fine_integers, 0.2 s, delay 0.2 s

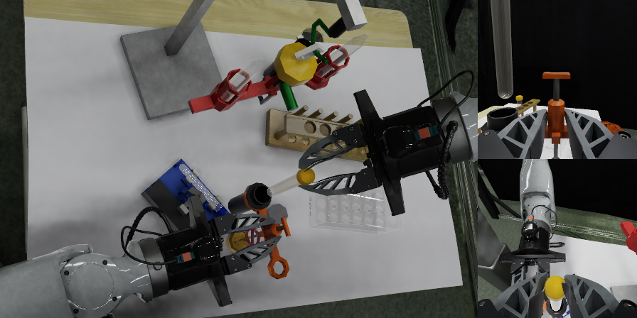R 278 -145 313, -14 75 -64, 98 19 0, 20. L 225 -143 184, 20 -98 6, -98 -20 0, 16. Camera 149 203 924, 22 -38 -90, -10 -93 37
27778,-14491,31314,-15144,-18336,-7064,2011,22531,-14329,18367,13114,-10673,13915,1596

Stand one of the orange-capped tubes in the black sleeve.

27662,-13827,29224,-15133,-18364,-7050,0,22556,-14321,18355,13104,-10672,13912,0
